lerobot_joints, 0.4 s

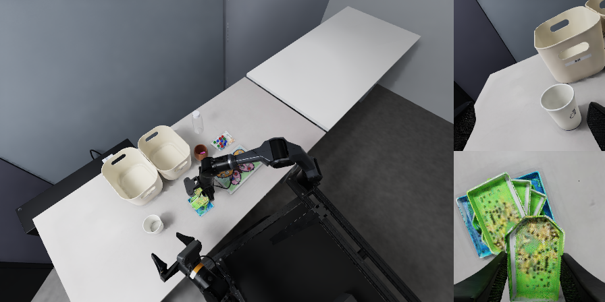R joints 59 127 -103 5 59 -17, 288 92 70, 6 17 -98, 91 -41 -2, 47. L joints -8 6 -4 33 17 -4, 180 337 198, 97 18 -18, 8 -87 -48, 100. Camera -7 246 972, 36 -36 -86, -70 -72 1
{"right_j1.pos": 58.9, "right_j2.pos": 127.4, "right_j3.pos": -102.5, "right_j4.pos": 5.3, "right_j5.pos": 58.8, "right_j6.pos": -17.1, "right_grip.pos": 47, "left_j1.pos": -8.4, "left_j2.pos": 5.7, "left_j3.pos": -4.4, "left_j4.pos": 33.3, "left_j5.pos": 17.4, "left_j6.pos": -3.8, "left_grip.pos": 100}

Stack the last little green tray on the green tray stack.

{"right_j1.pos": 62.3, "right_j2.pos": 131.7, "right_j3.pos": -112.1, "right_j4.pos": 2.7, "right_j5.pos": 64.3, "right_j6.pos": -7.9, "right_grip.pos": 40, "left_j1.pos": -8.4, "left_j2.pos": 5.7, "left_j3.pos": -4.4, "left_j4.pos": 33.3, "left_j5.pos": 17.4, "left_j6.pos": -3.8, "left_grip.pos": 100}
